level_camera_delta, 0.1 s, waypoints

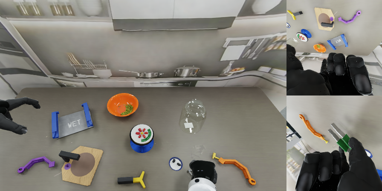R 209 644 207, 3 100 5, -48 6 -87, 25, tips -20 -132 176, -21 -174 176, -13 -137 112, 1 -131 102, 13 -132 90. L -359 385 260, 62 78 -5, -25 27 93, 94, tips -39 102 184, -38 216 180, 2 139 117, 13 138 106, 27 128 86. Camera 696, 0 70 71, 100 1 0

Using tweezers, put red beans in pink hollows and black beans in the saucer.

R514506487496500495502t501499500i500500500 L500500500500500500500t500500500
